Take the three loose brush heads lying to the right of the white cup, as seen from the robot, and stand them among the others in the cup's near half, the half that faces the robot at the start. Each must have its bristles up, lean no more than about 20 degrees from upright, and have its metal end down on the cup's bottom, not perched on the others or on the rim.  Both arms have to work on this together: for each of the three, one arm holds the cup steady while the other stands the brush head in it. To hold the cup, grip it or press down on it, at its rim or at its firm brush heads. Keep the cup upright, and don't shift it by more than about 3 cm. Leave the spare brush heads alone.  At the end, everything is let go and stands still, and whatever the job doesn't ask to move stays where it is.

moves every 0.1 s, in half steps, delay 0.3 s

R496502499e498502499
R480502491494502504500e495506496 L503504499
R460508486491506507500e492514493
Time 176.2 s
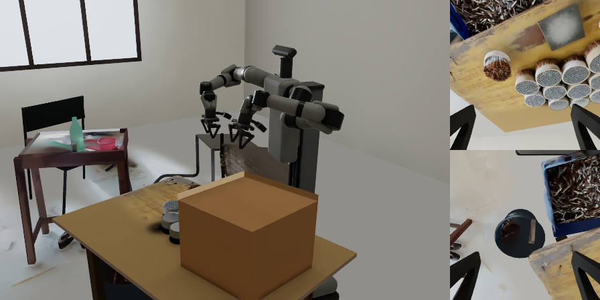C520 R482661744499600500533500406089e517595821 L513643655471595491537502407089e604606626

R443512476485508507500e487522489
R428520468482510509500e481528483
R418524462481510512500e476532477
R413528458480508514500e474534472
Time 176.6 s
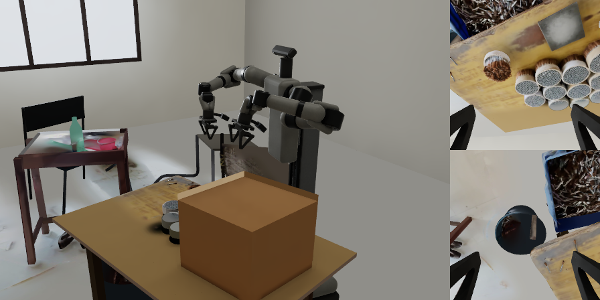C520 R477663744496600497530498405089e516597820 L513643655471595491537502407089e604606626

R410534455478506514500e470536464
R409540451480504514500e469536457
R414546448484500516500e465536449
R423548441486494516500e463532442
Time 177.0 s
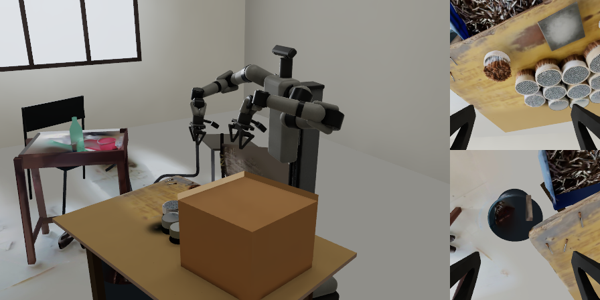C520 R461670738489598486524489404089e512603815 L513643655471595491537502407089e604606626

R430550439488490515500e463528436
R437550437491486514500e463522430
R449548435495482513500e465516426
R461546435498478512500e467512425
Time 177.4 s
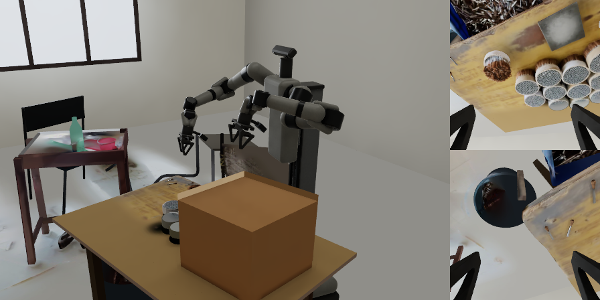C520 R446683731480595478526483405089e506610806 L513643655471595491537502407089e604606626

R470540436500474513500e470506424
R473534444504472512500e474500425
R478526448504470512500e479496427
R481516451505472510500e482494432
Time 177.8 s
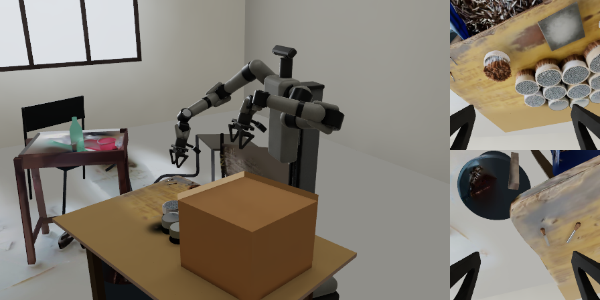C520 R437696722476594475539486409089e500613792 L513643655471595491537502407089e604606626

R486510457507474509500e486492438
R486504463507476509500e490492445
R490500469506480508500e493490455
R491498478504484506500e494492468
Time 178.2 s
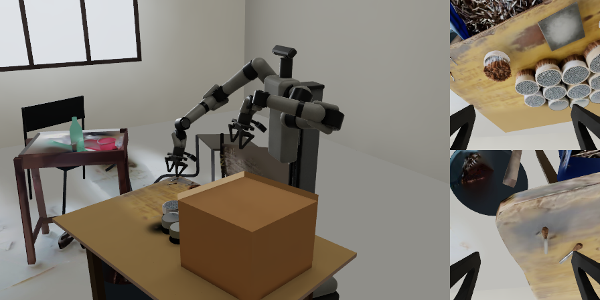C520 R435704716476594476557494418089e496614779 L513643655471595491537502407089e604606626

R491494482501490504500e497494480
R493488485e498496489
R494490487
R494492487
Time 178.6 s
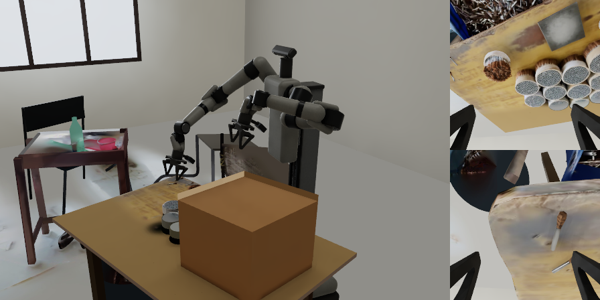C520 R434706713475595479567501425089e495613771 L513643655471595491537502407089e604606626

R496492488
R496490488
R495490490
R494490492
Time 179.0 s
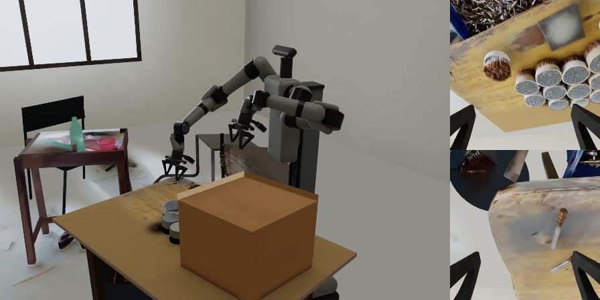C520 R434706713475595479567501426089e494612770 L513643655471595491537502407089e604606626

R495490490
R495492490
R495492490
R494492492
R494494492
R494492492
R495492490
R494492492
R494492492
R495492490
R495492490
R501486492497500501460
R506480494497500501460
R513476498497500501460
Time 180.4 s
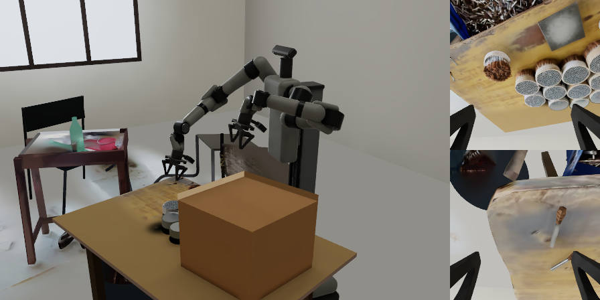C520 R433706712475595479567501426089e494612771 L513643655471595491537502407089e604606626

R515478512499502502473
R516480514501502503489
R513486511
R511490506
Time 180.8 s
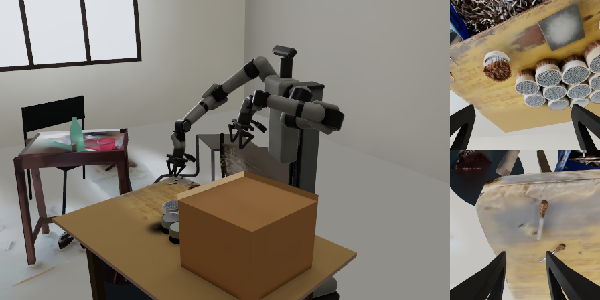C520 R436703711476594477568499427034e495611773 L513643655471595491537502407089e604606626

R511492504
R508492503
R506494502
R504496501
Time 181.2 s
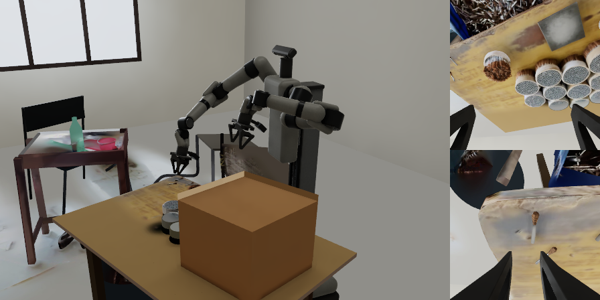C520 R441701713476594477568500427027e495609779 L513643655471595491537502407089e604606626

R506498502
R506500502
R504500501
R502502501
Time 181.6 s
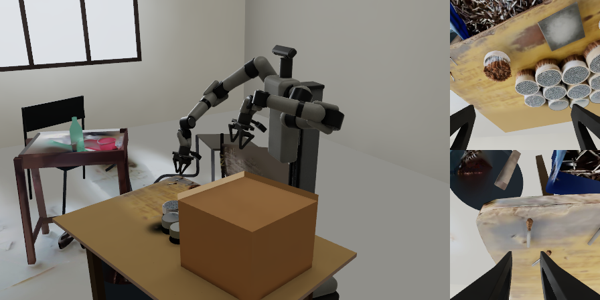C520 R443701713476594477568500427027e496608781 L513643655471595491537502407089e604606626

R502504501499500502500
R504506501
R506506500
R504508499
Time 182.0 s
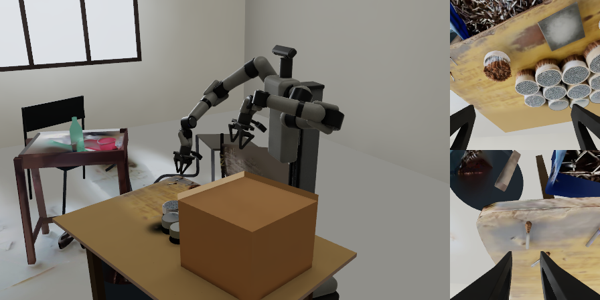C520 R444701714475594477568500427027e496608782 L513643655471595491537502407089e604606626

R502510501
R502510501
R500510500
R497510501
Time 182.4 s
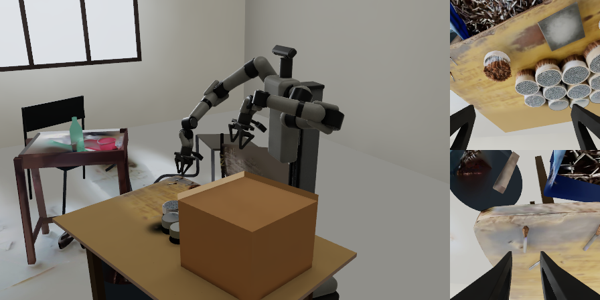C520 R445702714476594477568500427027e496608783 L513643655471595491537502407089e604606626

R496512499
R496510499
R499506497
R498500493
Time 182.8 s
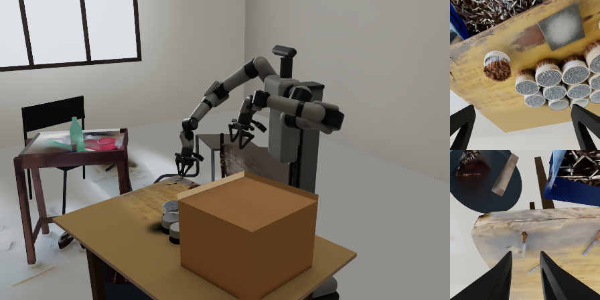C520 R446703714475594477568500427027e496609783 L513643655471595491537502407089e604606626

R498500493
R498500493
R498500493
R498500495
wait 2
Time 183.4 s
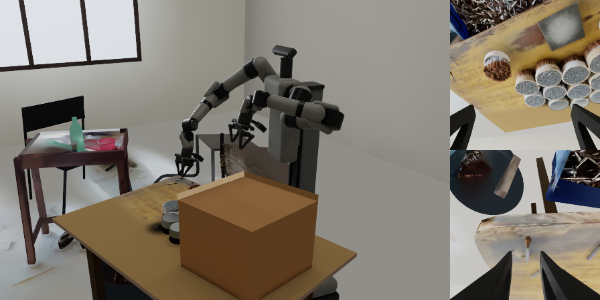C520 R445704715475594478568501427027e496610783 L513643655471595491537502407089e604606626

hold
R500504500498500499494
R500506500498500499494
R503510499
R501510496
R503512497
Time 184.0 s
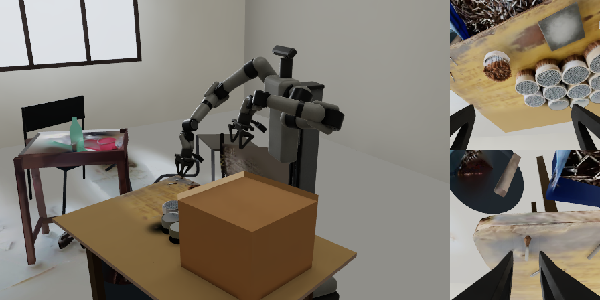C520 R445705715475594477568501427023e497610782 L513643655471595491537502407089e604606626

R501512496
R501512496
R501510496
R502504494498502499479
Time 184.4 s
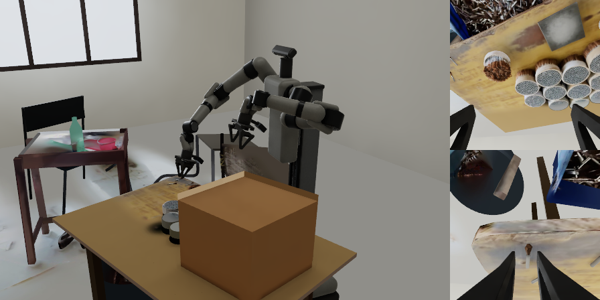C520 R445707715474594477568501427021e497611782 L513643655471595491537502407089e604606626

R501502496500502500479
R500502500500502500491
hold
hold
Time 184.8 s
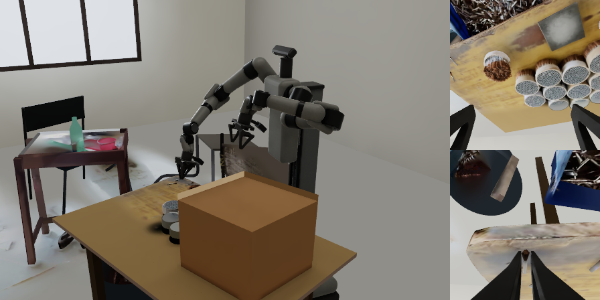C520 R445708714475594477568500427007e497612781 L513643655471595491537502407089e604606626

hold
R503494499499504496496 L494504500502500501460
R506486496499508491496 L489510500502500501460
R512482491498510487496 L483514500504498501460
R513474488499512485496 L481518500504496501460
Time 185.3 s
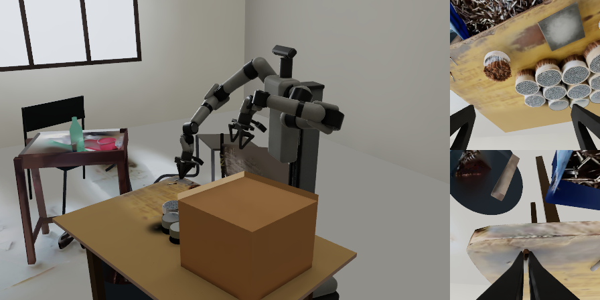C520 R445708714475594477568500426005e497612781 L513643655471595491537502407082e604606626

R514472484499512485496 L479518499504496501462
R514470484499510485496 L479518499504498501477
R508474488500506489496 L484512498
R507476487498506489496 L484514498504498501500
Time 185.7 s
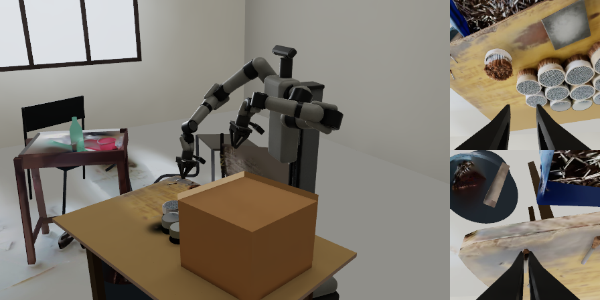C520 R448707713481595477560493421005e496612781 L510645655470595492538504408014e603606625

R511478487497510484496 L479520499506498502500
R512478485498512482496 L477524498506496502500e482482490
R511480487499510485496 L481518500e484480490
R511480487499510485496 L474498501500500506500
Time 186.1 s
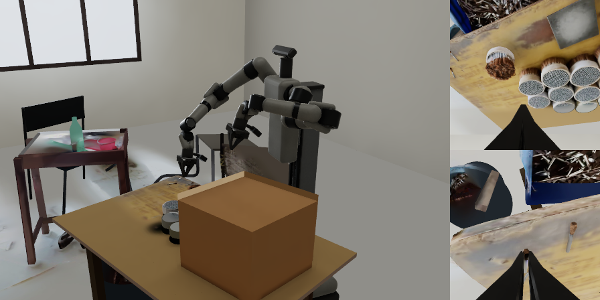C520 R450703710488596476553486417005e496611780 L507648655469595494538507408000e601605624

R511480487497510484496 L466498494504496508500
R509482486498510482496 L473516497503498503500
R508482490497508484496 L479520499504498501500
R511482487497508484496 L481522500
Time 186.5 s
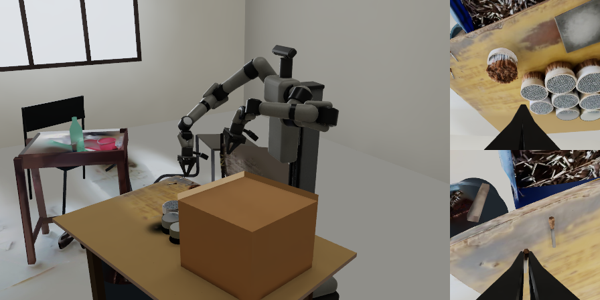C520 R453701707496597474543479412005e495611779 L503653656469595497540510409000e598602623

R514482486497510484496 L477520498504496501500
R512482485497512484496 L477522498506498502500
R509482486496510486496 L482520498
R505482485496510486496 L482522498504498501500e480480495
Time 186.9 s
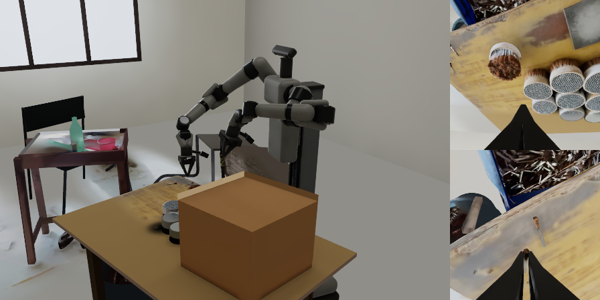C520 R455700705504596472532473409005e495611777 L499656656467594499541513410000e594600622

R508482484495512483496 L477522500504496501500e476476496
R511482481495512483496 L473514499502498505500
R510484484495510485496 L475508500
R507486486495510485496 L478516496503498503500
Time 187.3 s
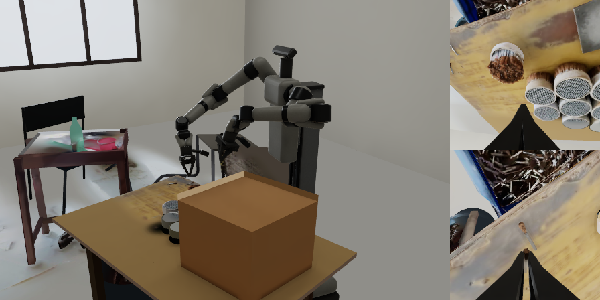C520 R457698702512595470520468407005e495612776 L496662656468595502543517411000e591599622

R505484485495512485496 L478518501e471476498
R510486482495514483496 L475520498504496501500e468472499
R510490484496512486496 L478514496
R507492486496512486496 L475512498503498503500
